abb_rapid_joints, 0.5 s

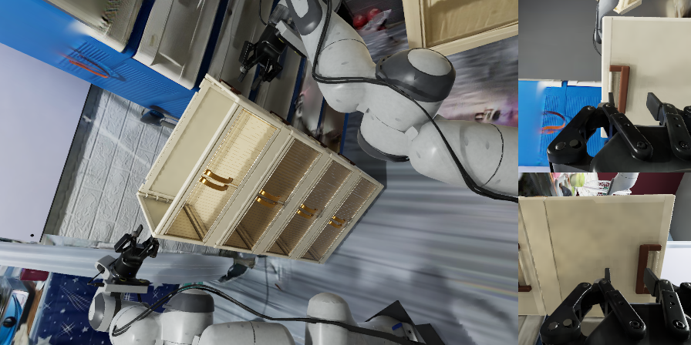R joints -133 -44 112 -77 125 62 -8, 640 36 849, -20 98 -2, 1 2 100, 50. L joints 55 30 -1 -69 -83 52 9, 516 577 873, 27 -96 0, -2 0 -100, 50. Camera -139 -144 1373, 64 36 -67, -35 -64 -68
T_ROB_R: MoveAbsJ [-132.6,-44.4,112.3,-77.4,125.3,61.5,-8.2], vmax, fine, tool0;
T_ROB_R: g_MoveTo 50.1;
T_ROB_L: MoveAbsJ [55.2,30.3,-1.0,-68.9,-82.9,52.2,9.0], vmax, fine, tool0;
T_ROB_L: g_MoveTo 50.0;

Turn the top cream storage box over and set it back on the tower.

T_ROB_R: MoveAbsJ [-133.1,-44.5,112.7,-77.1,125.5,61.5,-8.1], vmax, fine, tool0;
T_ROB_R: g_MoveTo 50.3;
T_ROB_L: MoveAbsJ [56.0,32.7,-1.7,-65.9,-84.1,50.9,7.4], vmax, fine, tool0;
T_ROB_L: g_MoveTo 50.5;
